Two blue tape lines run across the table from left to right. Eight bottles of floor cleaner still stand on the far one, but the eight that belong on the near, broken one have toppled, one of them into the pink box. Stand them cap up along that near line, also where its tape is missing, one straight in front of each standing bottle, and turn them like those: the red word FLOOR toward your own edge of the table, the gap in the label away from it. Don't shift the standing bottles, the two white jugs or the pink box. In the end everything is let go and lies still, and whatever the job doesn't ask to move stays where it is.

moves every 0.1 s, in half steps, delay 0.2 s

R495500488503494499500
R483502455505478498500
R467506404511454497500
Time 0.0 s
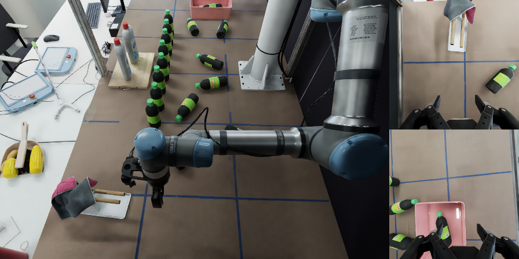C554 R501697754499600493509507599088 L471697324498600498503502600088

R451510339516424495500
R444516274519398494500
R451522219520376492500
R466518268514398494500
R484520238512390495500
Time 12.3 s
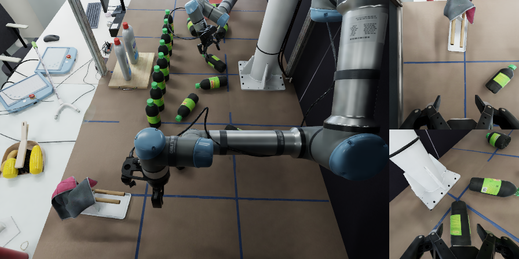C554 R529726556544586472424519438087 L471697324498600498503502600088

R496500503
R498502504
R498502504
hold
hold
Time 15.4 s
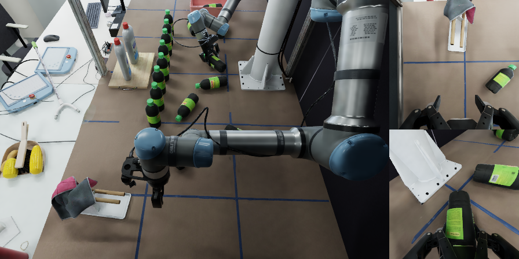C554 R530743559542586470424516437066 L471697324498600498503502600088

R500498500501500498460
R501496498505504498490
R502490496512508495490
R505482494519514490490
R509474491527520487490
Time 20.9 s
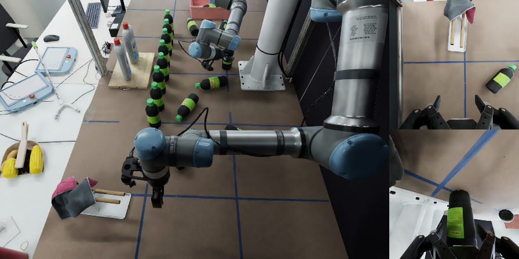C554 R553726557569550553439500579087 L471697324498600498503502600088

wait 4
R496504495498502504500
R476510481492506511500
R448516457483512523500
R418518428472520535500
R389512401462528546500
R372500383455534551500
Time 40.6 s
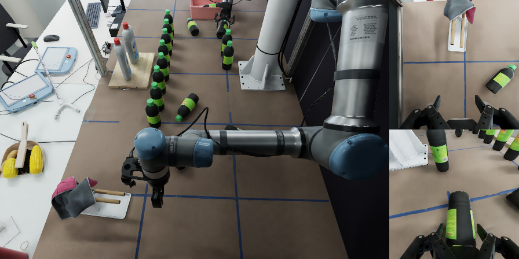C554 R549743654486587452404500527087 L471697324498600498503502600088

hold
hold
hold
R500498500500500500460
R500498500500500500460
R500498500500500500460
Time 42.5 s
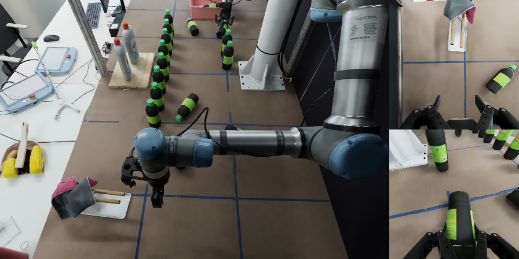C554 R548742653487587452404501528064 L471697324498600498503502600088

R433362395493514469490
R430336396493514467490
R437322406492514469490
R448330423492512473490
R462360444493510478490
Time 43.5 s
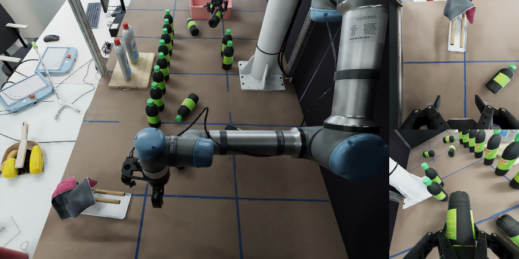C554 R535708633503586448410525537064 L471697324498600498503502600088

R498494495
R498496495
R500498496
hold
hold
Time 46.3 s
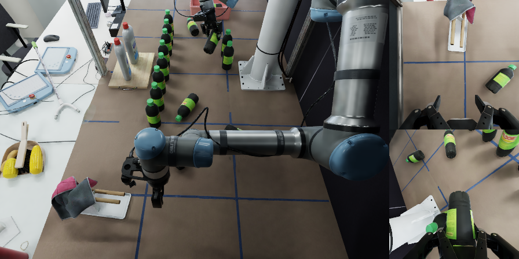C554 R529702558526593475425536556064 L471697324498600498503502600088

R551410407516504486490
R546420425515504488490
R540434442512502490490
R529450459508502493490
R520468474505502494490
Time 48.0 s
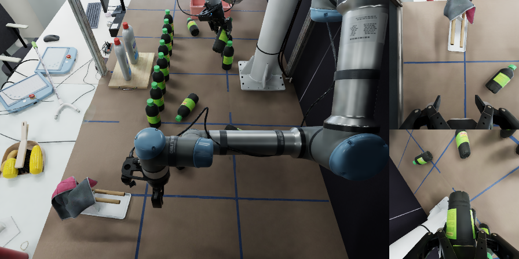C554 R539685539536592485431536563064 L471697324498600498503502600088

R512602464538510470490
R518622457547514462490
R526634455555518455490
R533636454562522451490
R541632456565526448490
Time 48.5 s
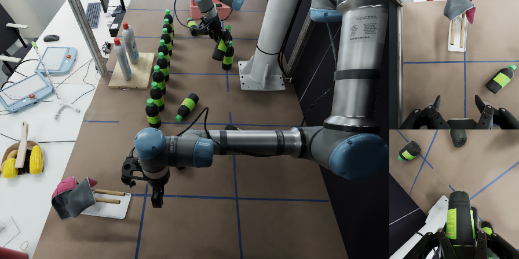C554 R539699535548588500440533573064 L471697324498600498503502600088

R549622458567528449490
R554610463566528451490
R556594466564528455490
R556576471560526459490
R553560476553524464490
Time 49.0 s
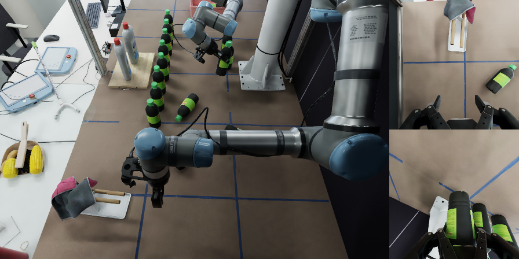C554 R545718529570569518458518589064 L471697324498600498503502600088

R546544481544520471490
R537530486534516479490
R525518491521510486490
R516510495513506493490
R511506497506502497490
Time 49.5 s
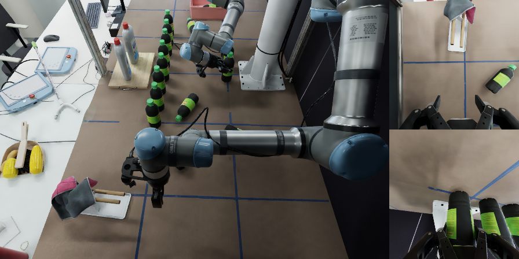C554 R552725526582552524471502596064 L471697324498600498503502600088

R508502497
R505502498
R505500498
hold
hold
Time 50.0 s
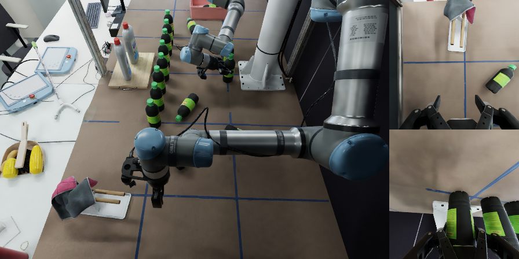C554 R553726525583550525472499596064 L471697324498600498503502600088

hold
hold
hold
R497500501500500500524
R497500501500500500524
R497500501500500500524
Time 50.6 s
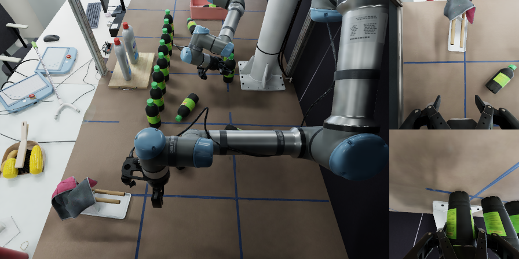C554 R553726525583550525471499596064 L471697324498600498503502600088

R499500502500500500524
R497500501500500500520
R499500502500500500505
hold
hold
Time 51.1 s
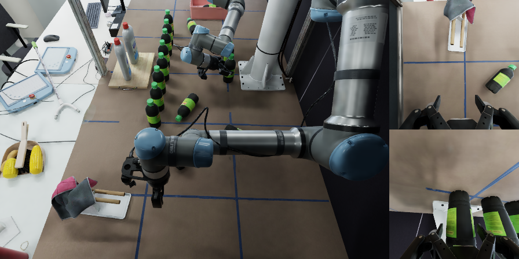C554 R553726525583550525471500596088 L471697324498600498503502600088

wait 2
R492504498499504502500
R474512493495514506500
R450520487487530511500
R425520483483544516500
R405508484476556515500
R396486491474560511500
R400464502472558506500
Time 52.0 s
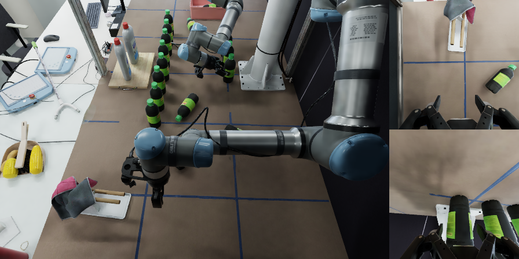C554 R546728523583555511484504599088 L471697324498600498503502600088

R413448511474550502500
R436448514480538499500
R459460513488526498500
R479474509492514498500
R490486506496508498500
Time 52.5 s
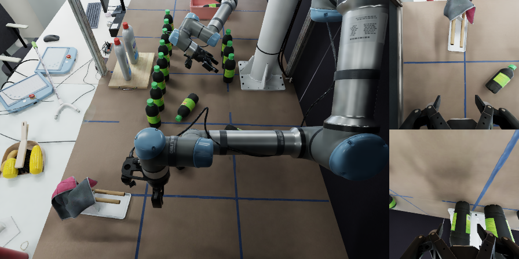C554 R533723523580557483510516598088 L471697324498600498503502600088

R495494504
hold
hold
R496504512504502502500
R486510536513506505500
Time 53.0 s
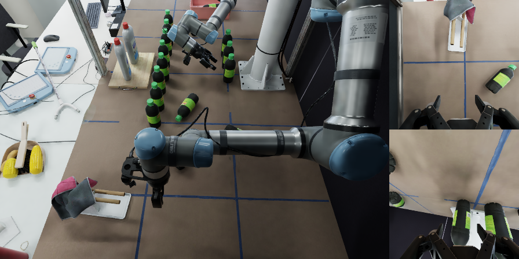C554 R532721524580556479513518598088 L471697324498600498503502600088

R469520576528514508500
R449530627546522511500
R432536681566534516500
R419536735582544520500
R435526696568536517500
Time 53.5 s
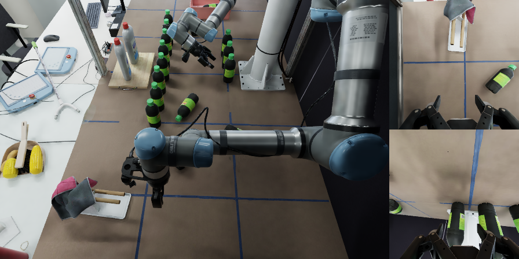C554 R527723535577561481520505598088 L471697324498600498503502600088

R433518731577544520500
R436508769587552523500
R449502722573544520500
R452490764585552524500
R459472797592560528500
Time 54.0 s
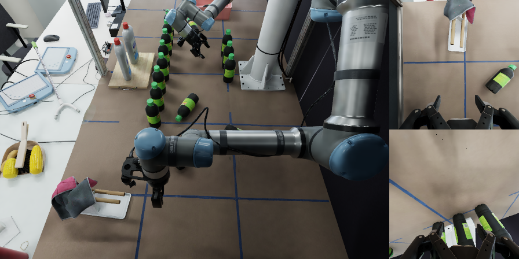C554 R517727570566575493543470585088 L471697324498600498503502600088

R469474744575548521500
R478454778584556526500
R488462704562542519500
R498444741573550525500
R509426767581556531500
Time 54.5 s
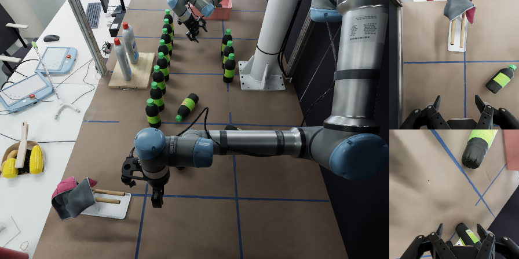C554 R511723609557582509567447552088 L471697324498600498503502600088

R512436719566546525500
R523420736571550528500
R534408737573552529500
R531424686558540523500
R538418685557540525500
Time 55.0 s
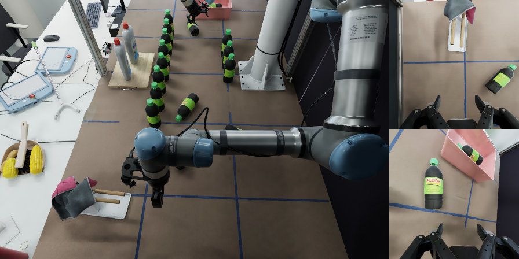C554 R513713644550583526584446512088 L471697324498600498503502600088

R542418669553538523500
R542422653548534521500
R536436621538528518500
R525456581527518512500
R515472549517510507500
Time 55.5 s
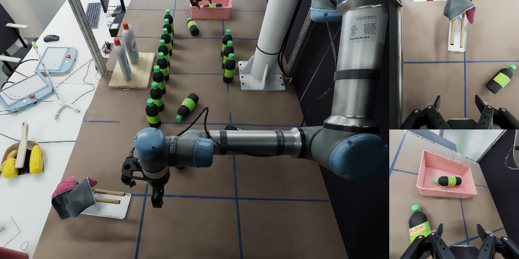C554 R519701670546580539589458480088 L471697324498600498503502600088

R508486524510504503500
R502492513
R502496505
R500498504
hold
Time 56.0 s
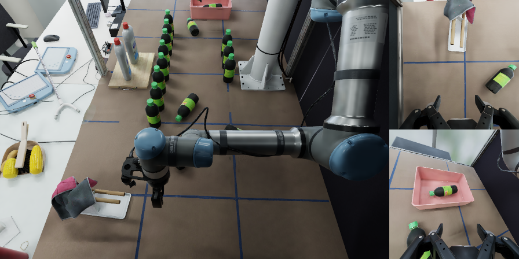C554 R521698676546578542589463473088 L471697324498600498503502600088

hold
R499508511500506500500
R495526540503524499500
R490554587507552499500
R492582640510582498500
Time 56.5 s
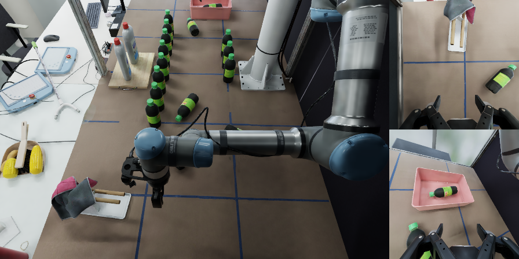C554 R520698677546578542589463472088 L471697324498600498503502600088

R498606693514608498500
R514620731514628498500
R518596690512604499500
R534596698510608498500
R548590692509606500500
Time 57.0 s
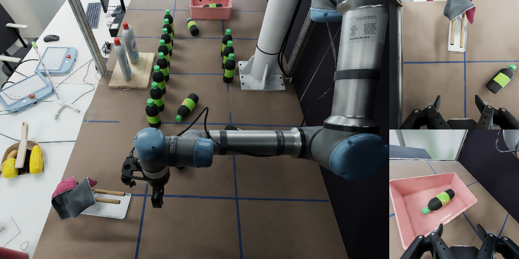C554 R520711702562575521564465432088 L471697324498600498503502600088

R557584684507600499500
R554570650506584501500
R541548603504558500500
R527530561502536501500
R515516532500518500500
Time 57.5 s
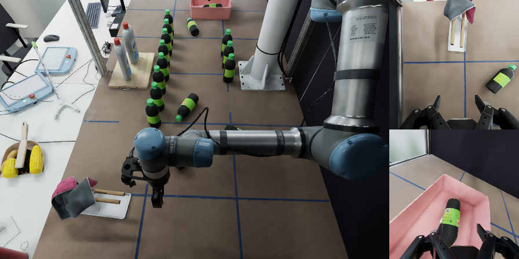C554 R527723728566575492524469408088 L471697324498600498503502600088

R508508515500510500500
R503504506
R501502503
hold
hold
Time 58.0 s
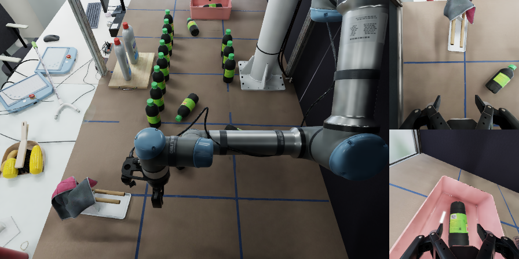C554 R529725732565575487516469406088 L471697324498600498503502600088

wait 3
R499522493
R501566480
R509608466500498500500
R514618464
R513594471
R510562481
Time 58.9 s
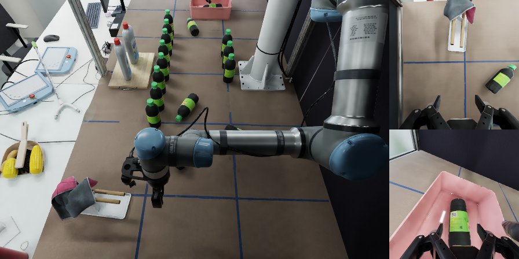C554 R529733729565575486516469406088 L471697324498600498503502600088

R508534489
R505518494
R504508497
R503504499
hold
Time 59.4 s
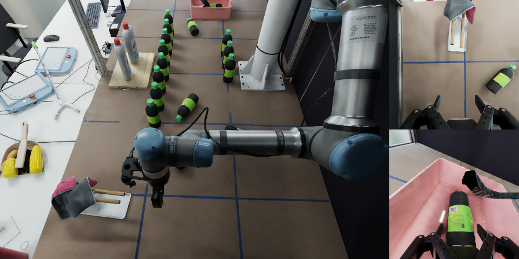C554 R530741727565575487517469406088 L471697324498600498503502600088

hold
hold
hold
R499496502500500500460
R497498501500500500460
R497498501500498500460
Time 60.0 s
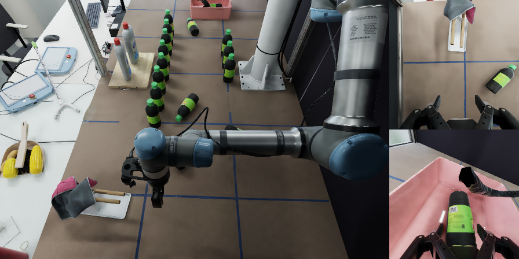C554 R530741727565575487516469406088 L471697324498600498503502600088

hold
R498500499500498500460
R496500498500500500460
R499500497500500500460
R499500497500500500460
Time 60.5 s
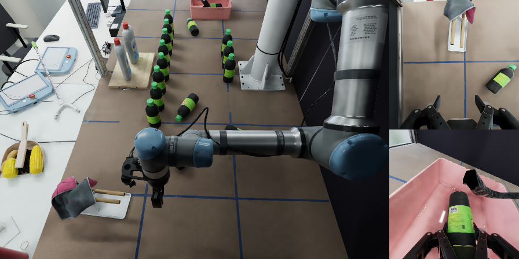C554 R530741727565575487517469406066 L471697324498600498503502600088

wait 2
R503492499496496503490
R507472499492482507490
R512442499485460512490
R520404501479438518490
R528370499475416523490
R534342495471402525490
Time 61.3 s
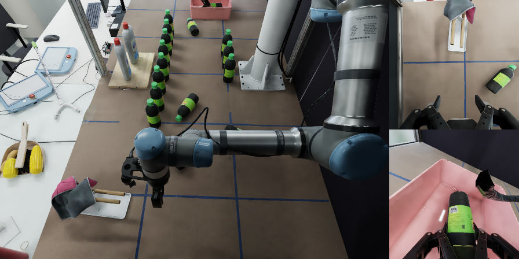C554 R531737726563577490527466410066 L471697324498600498503502600088

R539326494473396526490
R541324490475398523490
R540340489481408519490
R533372493486428513490
R523414494493452510490
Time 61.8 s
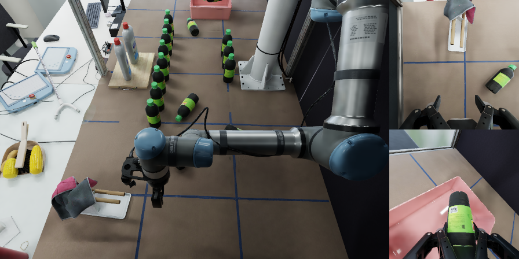C554 R535713725553584509571462441066 L471697324498600498503502600088

R514448498495472504490
R509474500498486504490
R505488503499494502490
R504494502
R503498504
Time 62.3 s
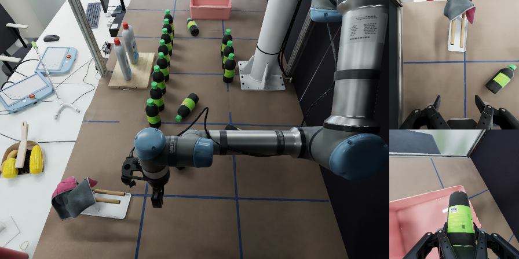C554 R538703724547587516583463458066 L471697324498600498503502600088

hold
hold
hold
R500502496503498499490
R501506485506490501490
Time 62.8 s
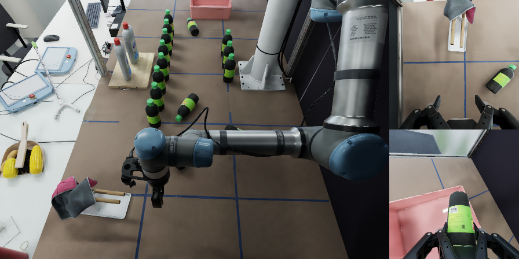C554 R539702724547587516583463459066 L471697324498600498503502600088

R500510466513480505490
R499514441518466509490
R497518410522454518490
R495516376520446526490
R498512336515440535490
R501502295505438543490
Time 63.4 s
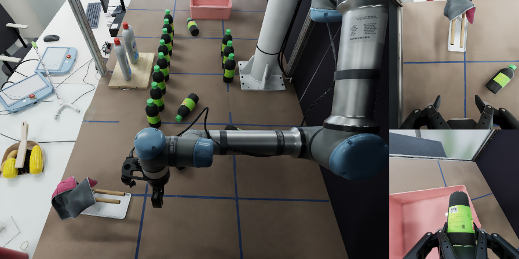C554 R538704717539587531591470470066 L471697324498600498503502600088

R511490255490440549490
R512486301486456540490
R526472279472462540490
R539456263463468537490
R555438240450472535490
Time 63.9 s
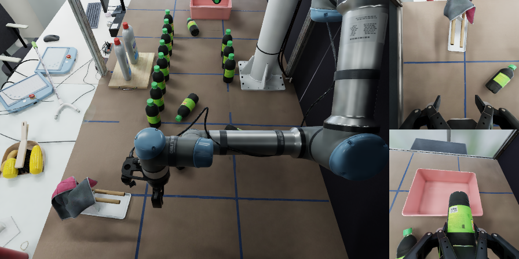C554 R539704687508592538600492498066 L471697324498600498503502600088

R548446292459480526490
R558434295453486521490
R560428312454492514490
R558428329456496511490
R549438363462498507490
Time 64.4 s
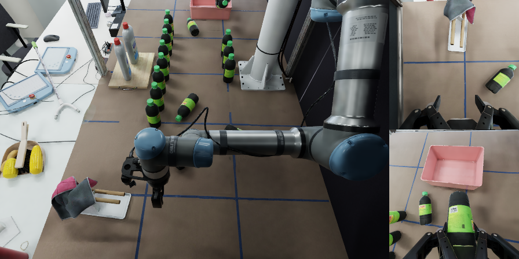C554 R546696654490598517599508510066 L471697324498600498503502600088

R535456408473500504490
R523474444484500501490
R513486471491500500490
R507494486
R504496493
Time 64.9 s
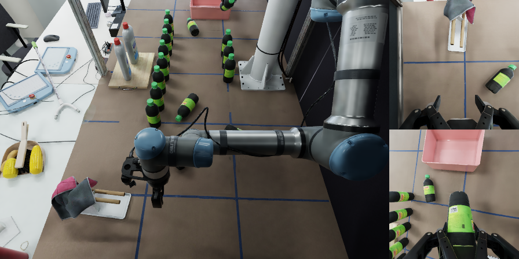C554 R551688638487599501599513510066 L471697324498600498503502600088

R502498496
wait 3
R501504498
R500512491496502500490
R499524481491502500490
R496542469485504499490
R493556458478504500490
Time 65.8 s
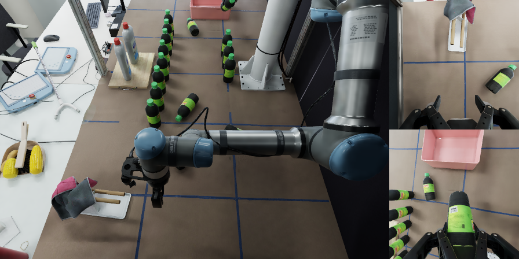C554 R552688636487599499599513509066 L471697324498600498503502600088

R492570446471506499490
R490580438467506498490
R489588431461508497490
R489592426456508497490
R489592426453508495490
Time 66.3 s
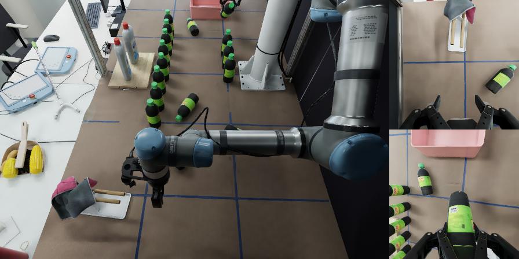C554 R551698629488598486599513505066 L471697324498600498503502600088

R491592427450508496490
R492588430446506494490
R493582435446506494490
R494574443446504492490
R496566451446504492490
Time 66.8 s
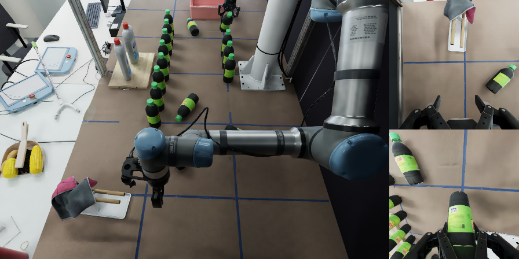C554 R550712617489592462599511498066 L471697324498600498503502600088

R498558461447502493490
R499550468450502492490
R500540478452500493490
R502532483455500492490
R505526491458500494490
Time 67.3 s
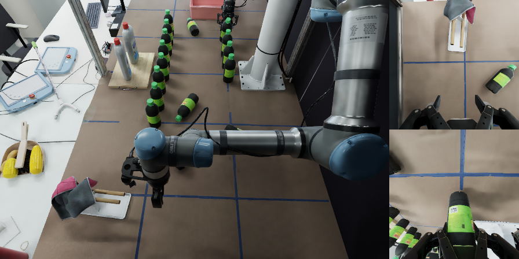C554 R550721611492578438600505494066 L471697324498600498503502600088

R505520496464500495490
R504514500469498495490
R504510502475498496490
R504506502483498498490
R499504502489500499490
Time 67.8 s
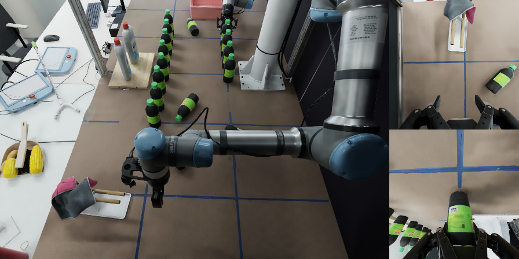C554 R551724610495565424600501494066 L471697324498600498503502600088

R499502502494500499490
hold
hold
hold
hold
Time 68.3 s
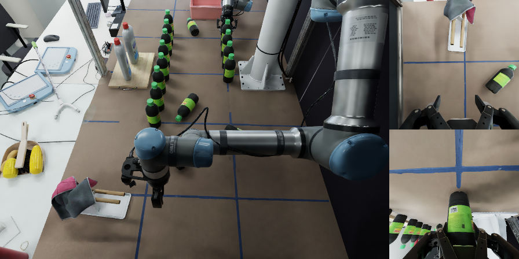C554 R551725610495561421600500494066 L471697324498600498503502600088

hold
R498500499500500500522
R500500500500500500522
R500500500500500500522
R500500500500500500522
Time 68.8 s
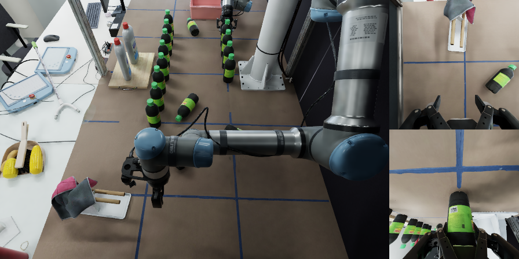C554 R551725610495561421600500494066 L471697324498600498503502600088

R500500500500500500519
hold
hold
hold
R500504518507500504500
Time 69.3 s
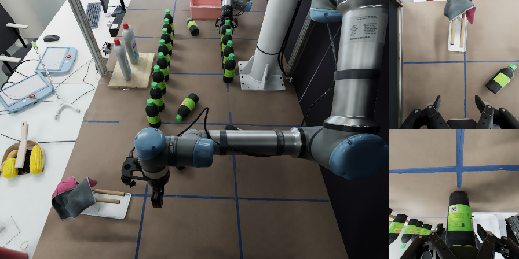C554 R551725610495561421600500494087 L471697324498600498503502600088

R497506566526498516500
R494504632550494530500
R491496698574488543500
R487478740590480552500
R485462743594474549500
R487458706581474540500
R490464644558480528500
